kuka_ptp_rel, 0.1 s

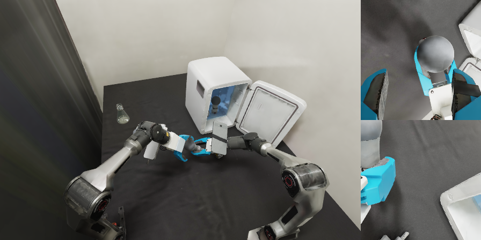R joints -6 99 -61 72 45 11, 393 -28 89, 33 74 -59, 94 -19 30, 35. L joints 42 91 -79 -15 53 45, 335 14 175, 33 -44 -83, 82 -31 49, 85. Camera -130 76 869, 68 -3 -73, -2 -100 3

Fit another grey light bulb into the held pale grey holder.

R: PTP_REL {A1 0.19, A2 -1.27, A3 0.27, A4 -1.50, A5 -3.55, A6 6.42}
R: GRIP(0.0)
L: PTP_REL {A1 0.04, A2 0.12, A3 -0.09, A4 -0.02, A5 0.06, A6 0.03}
L: GRIP(86.0)
